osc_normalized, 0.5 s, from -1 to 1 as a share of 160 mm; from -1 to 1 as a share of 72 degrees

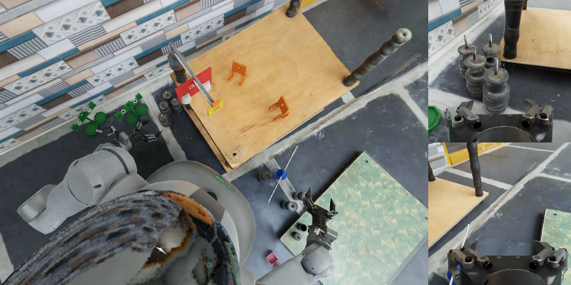R 427 -328 240, 79 23 -57, 26 -97 -2, 97. L 188 463 83, 82 0 -57, 0 -100 0, 84. Camera 128 8 1257, 16 14 -98, 67 -75 0

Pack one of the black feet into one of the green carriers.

[0.000, 0.000, 0.000, 0.000, 0.000, 0.000, -1.00, 0.070, 0.006, -0.056, 0.001, 0.002, 0.001, -0.78]
